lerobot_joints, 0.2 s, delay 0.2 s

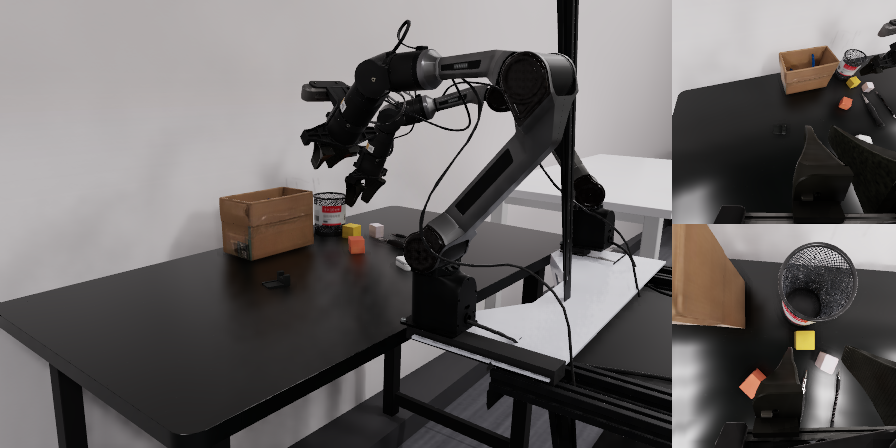R joints 30 124 -105 -9 52 29, 474 -72 100, 38 4 -92, 11 -99 0, 62. L joints -1 52 -44 -15 41 23, 269 267 250, 71 -16 -69, -23 -97 0, 24. Camera -480 1046 392, 66 -72 -24, -73 -68 1
{"right_j1.pos": 30.2, "right_j2.pos": 123.7, "right_j3.pos": -104.5, "right_j4.pos": -9.4, "right_j5.pos": 52.0, "right_j6.pos": 29.3, "right_grip.pos": 63, "left_j1.pos": -1.1, "left_j2.pos": 52.1, "left_j3.pos": -43.9, "left_j4.pos": -14.9, "left_j5.pos": 41.2, "left_j6.pos": 23.1, "left_grip.pos": 24}

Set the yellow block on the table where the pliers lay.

{"right_j1.pos": 30.4, "right_j2.pos": 126.3, "right_j3.pos": -104.0, "right_j4.pos": -9.6, "right_j5.pos": 48.8, "right_j6.pos": 30.4, "right_grip.pos": 62, "left_j1.pos": 1.8, "left_j2.pos": 44.0, "left_j3.pos": -35.3, "left_j4.pos": -18.4, "left_j5.pos": 41.1, "left_j6.pos": 27.0, "left_grip.pos": 24}
